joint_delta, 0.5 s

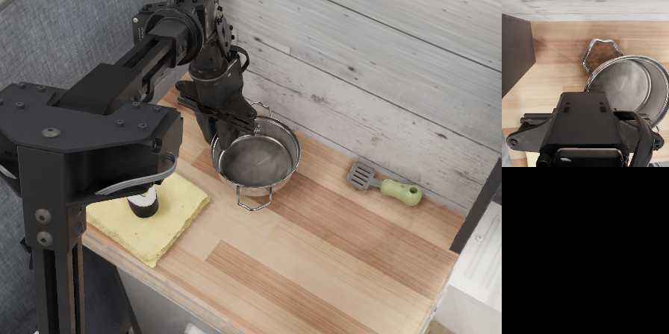R joints 22 27 1 -7 66 23, 346 123 45, -1 -12 -99, 1 -99 12, 7. Camera 0 -150 615, 47 32 -82, 56 -83 0

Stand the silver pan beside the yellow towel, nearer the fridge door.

R502494495498507501493
